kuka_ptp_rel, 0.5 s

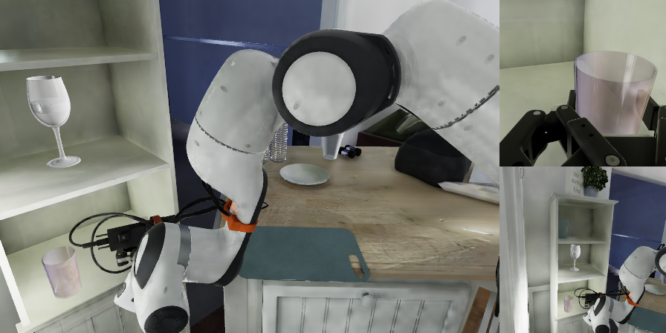R joints 21 54 2 -99 -127 115 -23, 748 135 0, 89 -42 -16, -42 -91 1, 62. Camera 87 479 496, 61 -68 -40, -74 -67 0

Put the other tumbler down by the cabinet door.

PTP_REL {A1 -0.11, A2 0.03, A3 0.09, A4 -0.02, A5 -0.04, A6 0.21, A7 0.02}
GRIP(21.3)
